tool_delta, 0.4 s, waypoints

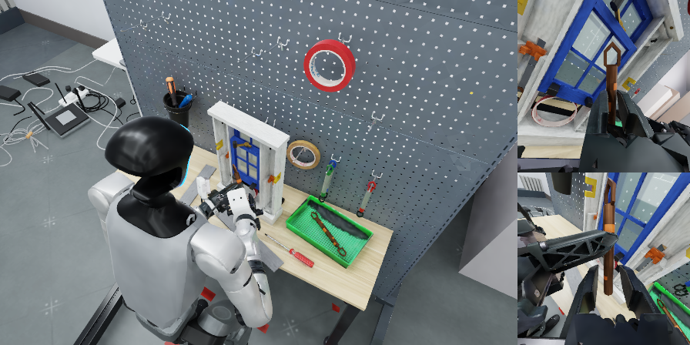R -42 844 597, -8 32 94, 96 -24 16, 29. L -57 816 624, 76 -19 62, 41 -60 -69, 14. Camera 1014, 0 77 64, 100 0 0

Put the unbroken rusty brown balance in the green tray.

R498501505500500499471 L500500500500500500486
